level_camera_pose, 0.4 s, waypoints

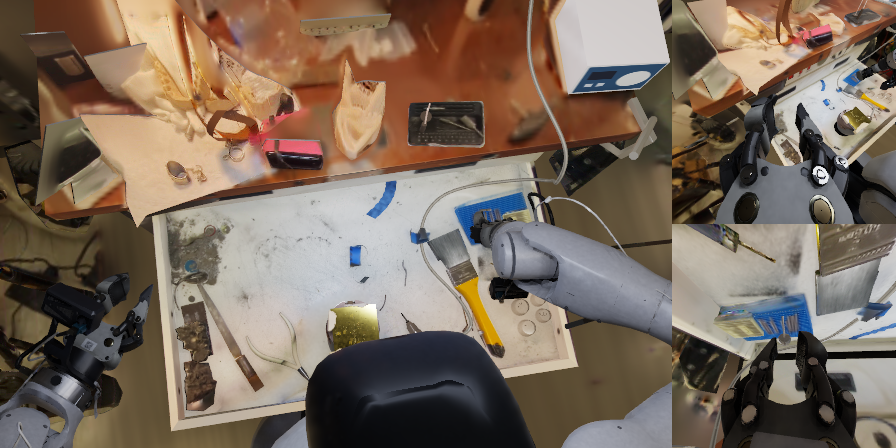R 295 1214 251, -3 93 38, -100 0 -7, 26. L -278 894 95, 41 36 84, 90 -1 -43, 24. Camera 1275, 0 98 20, 100 0 0
R574804313497593538400500493026 L431724274541536584590499457024

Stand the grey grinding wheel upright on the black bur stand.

R575810313498592538400501491025
